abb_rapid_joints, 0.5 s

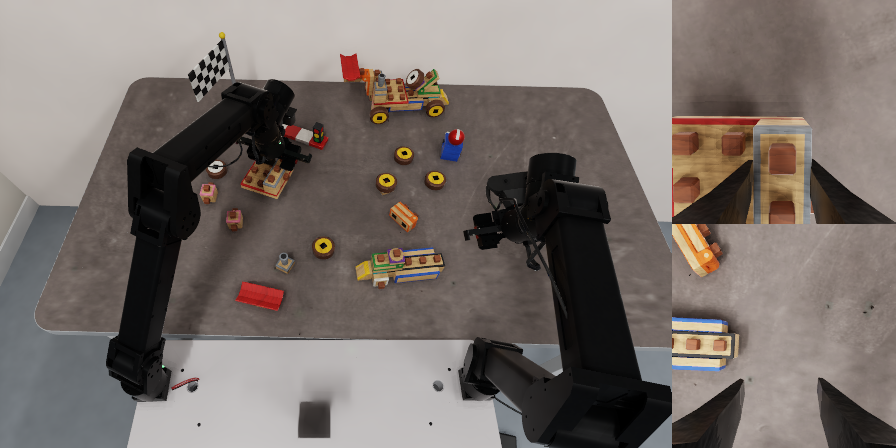R joints -11 62 58 -63 -7 -19, 238 -335 178, 39 4 -92, 15 -99 2, 43. L joints -26 135 123 -62 -1 -4, 476 90 82, 23 -10 -97, -36 -93 1, 31. Camera -142 -32 836, 52 -1 -86, 0 -100 1
T_ROB_R: MoveAbsJ [-11.1,61.7,57.7,-62.7,-7.0,-19.2], vmax, fine, tool0;
T_ROB_R: g_MoveTo 42.8;
T_ROB_L: MoveAbsJ [-25.5,134.5,122.6,-61.8,-1.3,-3.6], vmax, fine, tool0;
T_ROB_L: g_MoveTo 31.1;

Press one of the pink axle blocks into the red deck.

T_ROB_R: MoveAbsJ [-1.9,67.4,57.4,-53.0,-3.5,-15.3], vmax, fine, tool0;
T_ROB_R: g_MoveTo 51.8;
T_ROB_L: MoveAbsJ [-25.2,131.1,118.0,-60.6,-1.9,-5.4], vmax, fine, tool0;
T_ROB_L: g_MoveTo 0.0;
